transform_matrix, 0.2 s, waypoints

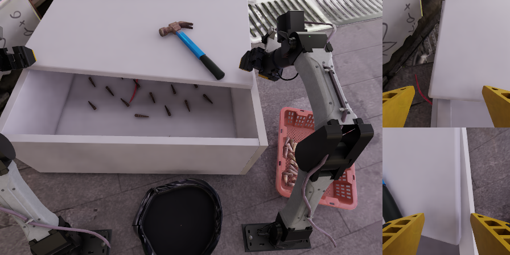R 500 -251 336, 42 25 -87, -14 -93 -33, 62. L 554 514 314, 70 -18 -69, -1 -97 24, 93. Camera 13 12 926, 43 -8 -90, -4 -100 7
right matrix: 0.898 -0.142 0.417 0.500 -0.262 -0.933 0.248 -0.251 0.354 -0.332 -0.875 0.336; gripper: 0.062
left matrix: 0.713 -0.011 0.701 0.554 0.160 -0.971 -0.177 0.514 0.683 0.238 -0.691 0.314; gripper: 0.093

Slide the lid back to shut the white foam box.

right matrix: 0.892 -0.140 0.431 0.494 -0.265 -0.932 0.245 -0.248 0.367 -0.333 -0.868 0.330
left matrix: 0.677 -0.050 0.734 0.568 0.159 -0.964 -0.212 0.509 0.718 0.260 -0.645 0.318; gripper: 0.094
